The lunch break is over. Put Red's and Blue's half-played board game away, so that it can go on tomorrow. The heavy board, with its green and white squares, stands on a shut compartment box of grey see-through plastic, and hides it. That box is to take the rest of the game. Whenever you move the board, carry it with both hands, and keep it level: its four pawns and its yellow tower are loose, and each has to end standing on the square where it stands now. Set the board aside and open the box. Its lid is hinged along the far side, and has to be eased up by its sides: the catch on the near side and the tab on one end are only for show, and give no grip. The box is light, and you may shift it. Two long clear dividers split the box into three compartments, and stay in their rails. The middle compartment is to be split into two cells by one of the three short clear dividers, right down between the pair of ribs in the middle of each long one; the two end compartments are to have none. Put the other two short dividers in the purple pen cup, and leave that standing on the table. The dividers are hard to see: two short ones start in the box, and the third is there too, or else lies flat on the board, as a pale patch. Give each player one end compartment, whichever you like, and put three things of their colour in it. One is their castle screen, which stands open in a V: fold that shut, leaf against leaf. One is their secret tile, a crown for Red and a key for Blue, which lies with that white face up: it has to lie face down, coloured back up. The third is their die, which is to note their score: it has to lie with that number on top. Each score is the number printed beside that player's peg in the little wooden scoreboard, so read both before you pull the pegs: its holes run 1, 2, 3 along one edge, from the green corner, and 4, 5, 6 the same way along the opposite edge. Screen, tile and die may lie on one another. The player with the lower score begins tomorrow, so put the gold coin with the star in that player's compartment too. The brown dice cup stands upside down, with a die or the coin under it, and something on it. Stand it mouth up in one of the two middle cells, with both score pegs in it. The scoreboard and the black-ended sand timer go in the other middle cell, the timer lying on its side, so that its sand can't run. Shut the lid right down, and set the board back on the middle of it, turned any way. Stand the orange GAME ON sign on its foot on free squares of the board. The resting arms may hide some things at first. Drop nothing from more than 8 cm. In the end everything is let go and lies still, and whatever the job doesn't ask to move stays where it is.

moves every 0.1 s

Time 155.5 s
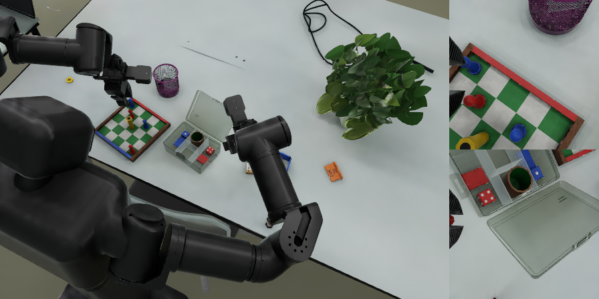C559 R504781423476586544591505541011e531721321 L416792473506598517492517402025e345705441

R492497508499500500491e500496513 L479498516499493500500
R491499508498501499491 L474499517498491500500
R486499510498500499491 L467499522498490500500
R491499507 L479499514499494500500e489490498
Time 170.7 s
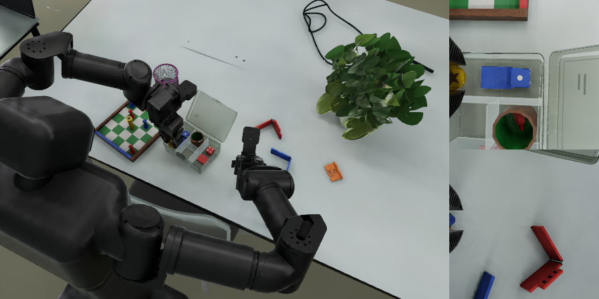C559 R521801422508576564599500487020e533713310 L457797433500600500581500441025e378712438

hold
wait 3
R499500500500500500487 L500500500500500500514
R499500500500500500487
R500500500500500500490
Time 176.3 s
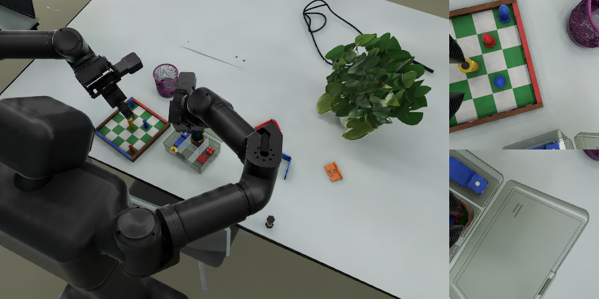C559 R478788440513594531599490490010e520712360 L422781451518598510559497419030e335702439

R498510499
R498508499
R498507500
R498508499
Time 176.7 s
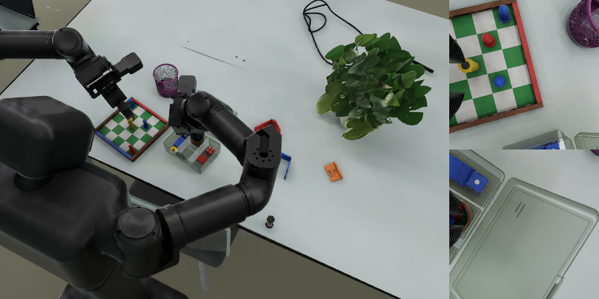C559 R478791440513594531599490490010e519713360 L422781451518598510559497419030e335702439

R498507500
R498507500
R498507500
R498505499
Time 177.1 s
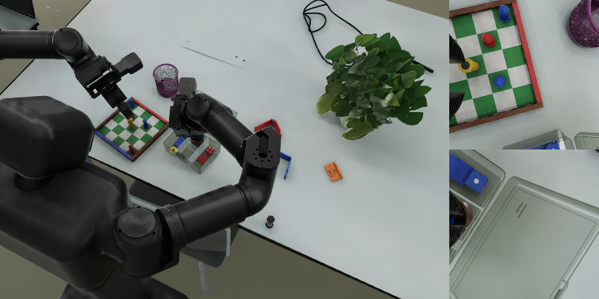C559 R478794440513594531599490490010e519714360 L422781451518598510559497419030e335702439

R498503499
hold
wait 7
R500500500500500500514
R500500500500500500505
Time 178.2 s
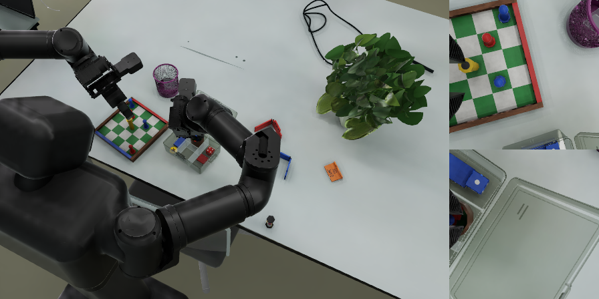C559 R478794440513594531599490490013e519715360 L422781451518598510559497419030e335702439

hold
hold
hold
hold
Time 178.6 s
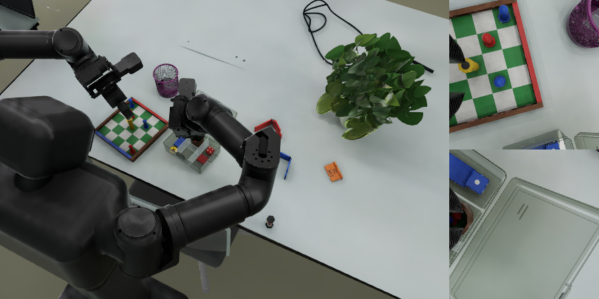C559 R478794440513594531599490490015e519714359 L422781451518598510559497419030e335702439

R500490500
R500480500
R515484495498501501500
R528494488495501502500
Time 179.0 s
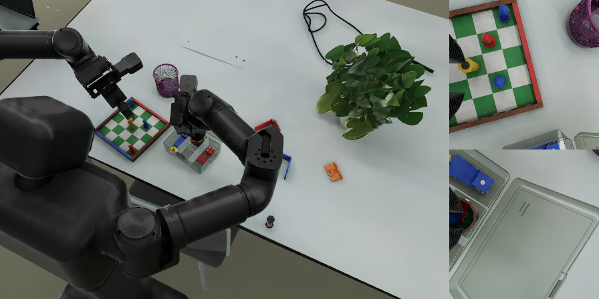C559 R480790437511595528599491490015e521712358 L422781451518598510559497419030e335702439

R533500485494502502500
R532500485495502502500
R534501483495502502500
R533501484495502502500
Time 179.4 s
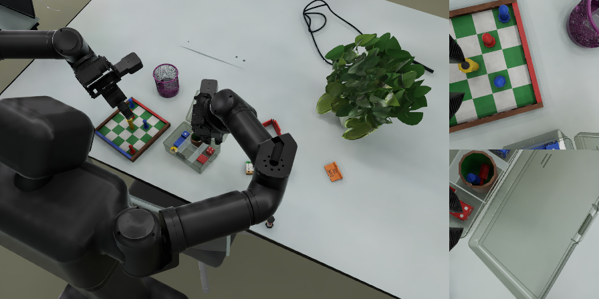C559 R493790431508598520599494489015e525709353 L422781451518598510559497419030e335702439

R532500485494501502500e507487491
R533500484494501502500e506487492
R534499485495502502500
R533500484495502502500
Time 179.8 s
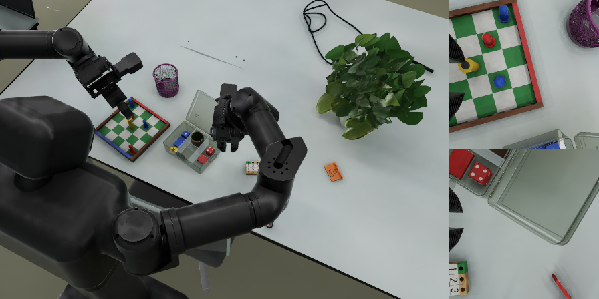C559 R505791424505599512599497489015e527705349 L422781451518598510559497419030e335702439

R533500484494502502500
R531500485495502502500
R520500491497502501500
R516499493498501500500
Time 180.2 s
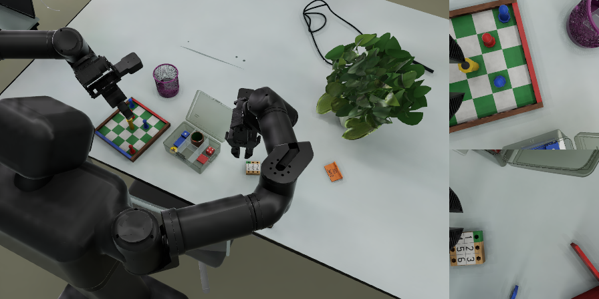C559 R515792419502600506599498487015e528704348 L422781451518598510559497419030e335702439

R514499493497500501500
R515499493497501501500e500491501
R513499495e500490501
R512499495499501500500
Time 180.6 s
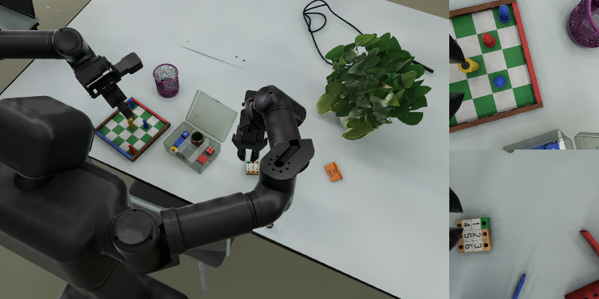C559 R519792416501600503599500487015e528702348 L422781451518598510559497419030e335702439

R510499496
R508499496498501500500
R507499497
R506499498
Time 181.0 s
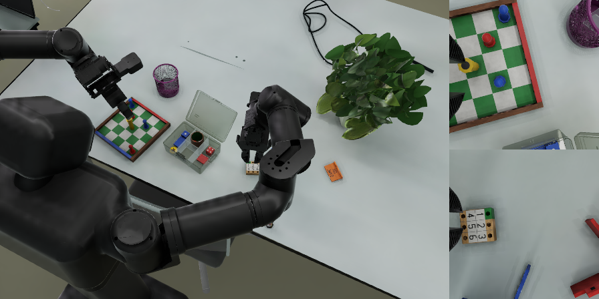C559 R522792415501600501599499486015e528701348 L422781451518598510559497419030e335702439

R506499497499500500500e500491501
R505499498e499490502
R505498500
R503499500
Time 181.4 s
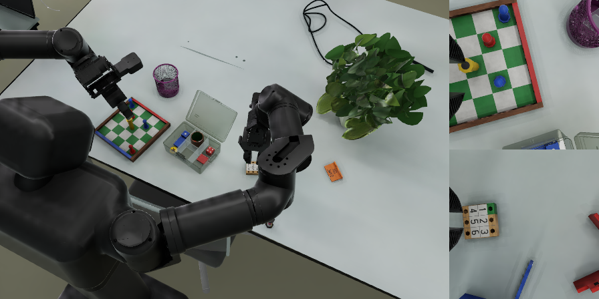C559 R524792414500600500599500486015e527699349 L422781451518598510559497419030e335702439

hold
hold
hold
hold
R500499500500500500540
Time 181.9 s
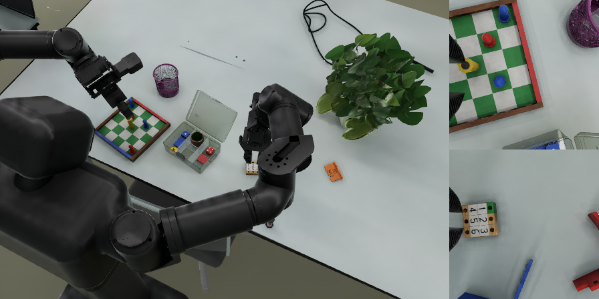C559 R524792414501600500599499486019e527699349 L422781451518598510559497419030e335702439

R500499500500500500540
R500499500500500500539
R500500500500500500521
R500500500500500500509
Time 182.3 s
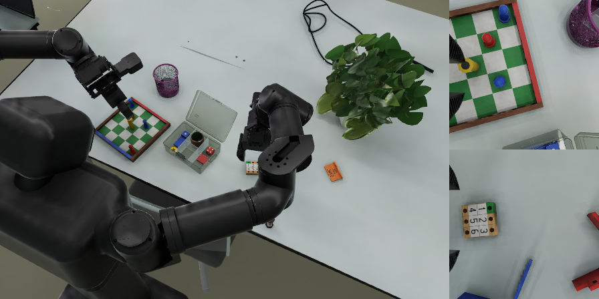C559 R524792414501600500599499486060e527699349 L422781451518598510559497419030e335702439

hold
hold
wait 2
R500513502500497500500
R500523504500494500500
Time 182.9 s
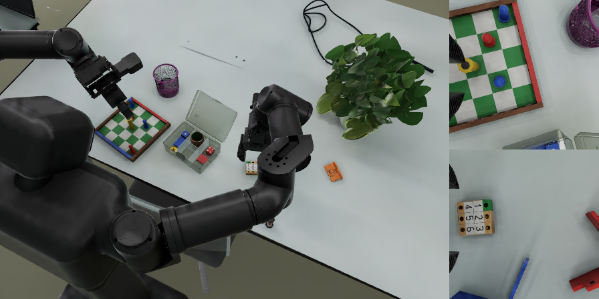C559 R525795415501600500599499489062e527700350 L422781451518598510559497419030e335702439

R497525502499493501500
R497514502500496501500
R498511501e498498504
R499512502500499500500e498497505
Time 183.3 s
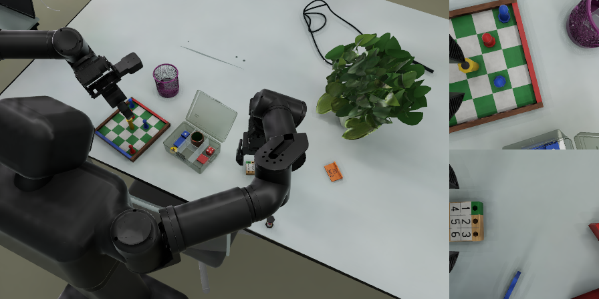C559 R524801416500600500600500494062e526702352 L422781451518598510559497419030e335702439

R501512499
R500510501500499500500
R500509500
R499507500
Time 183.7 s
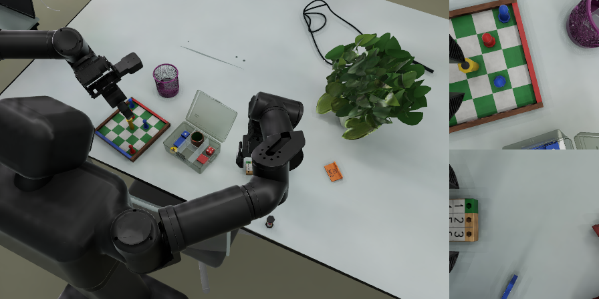C559 R524805416500600500600500495062e525703353 L422781451518598510559497419030e335702439

R500507500500499500500
R500507500
R499507500
R499506500
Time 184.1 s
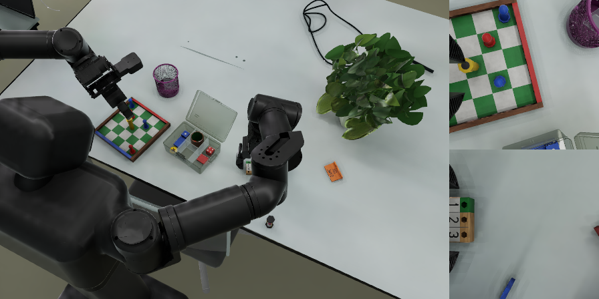C559 R524807416500600500600500496062e525704354 L422781451518598510559497419030e335702439

R500503500e499496503
Re499495502
hold
hold
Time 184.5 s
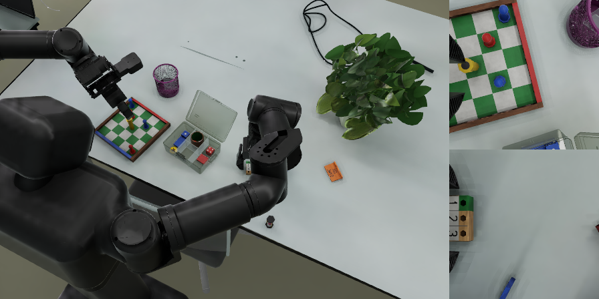C559 R524808416500600500600500496062e524703354 L422781451518598510559497419030e335702439

hold
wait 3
R499500500500499500476
R500500500500499500476
R501500500500500500481
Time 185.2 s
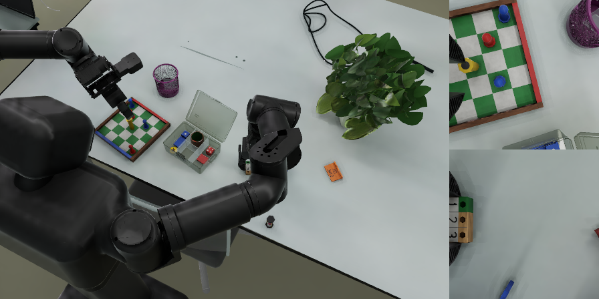C559 R524808416500600500600500497046e524703355 L422781451518598510559497419030e335702439

R501500500500500500492
R501500499500500500493
R501500499500500500493
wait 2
R494480501500504500490
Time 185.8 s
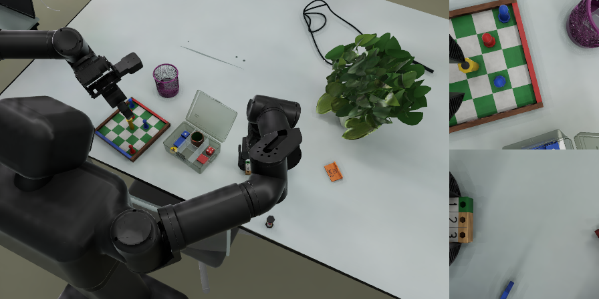C559 R523807416500600500600500495046e524702354 L422781451518598510559497419030e335702439

R486460503500507500490
R476453509501510499490
R469459509501513499490
R467476507500512500490
